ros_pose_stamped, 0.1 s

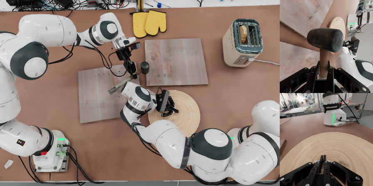R 166 -188 30, -25 -82 -52, -95 32 -6, 6. L 346 52 133, -71 -38 -60, -48 -37 80, 26. Camera -97 -4 1034, 36 3 -93, -1 -100 -3
right_pose: {position: {x: 0.1663, y: -0.1881, z: 0.0303}, orientation: {x: 0.496, y: -0.716, z: 0.306, w: 0.384}}
right_gripper: {position: 0.0061}
left_pose: {position: {x: 0.3457, y: 0.0524, z: 0.1331}, orientation: {x: 0.789, y: -0.422, z: -0.249, w: 0.372}}
left_gripper: {position: 0.0256}

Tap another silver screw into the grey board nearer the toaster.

right_pose: {position: {x: 0.1633, y: -0.1892, z: 0.0592}, orientation: {x: 0.497, y: -0.718, z: 0.304, w: 0.382}}
right_gripper: {position: 0.0000}
left_pose: {position: {x: 0.3458, y: 0.0524, z: 0.1333}, orientation: {x: 0.789, y: -0.422, z: -0.249, w: 0.371}}
left_gripper: {position: 0.0002}
